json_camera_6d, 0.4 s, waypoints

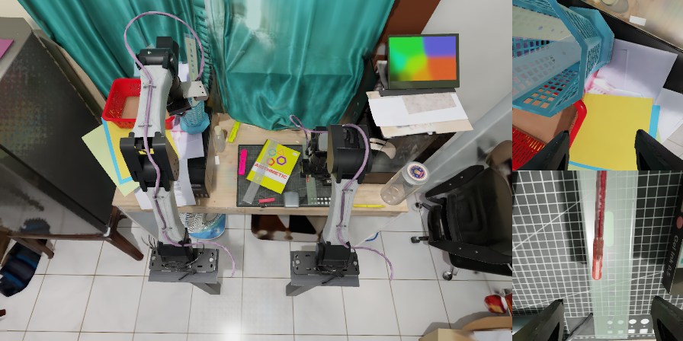R 223 27 1147, -1 47 88, 100 2 0, 58. L -243 -200 908, -6 24 97, 38 90 -20, 44. Camera 1081, 1 -46 -89
{"right": {"position": [0.223, 0.027, 1.147], "rotation": [0.016, -0.881, 0.473, 1.000, 0.020, 0.004], "gripper": 0.058}, "left": {"position": [-0.243, -0.200, 0.908], "rotation": [0.923, -0.354, 0.147, 0.379, 0.904, -0.199], "gripper": 0.044}}

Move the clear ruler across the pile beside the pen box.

{"right": {"position": [0.163, 0.023, 1.130], "rotation": [0.122, -0.876, 0.467, 0.992, 0.117, -0.040], "gripper": 0.058}, "left": {"position": [-0.277, -0.181, 0.862], "rotation": [0.789, -0.611, 0.067, 0.615, 0.780, -0.119], "gripper": 0.057}}
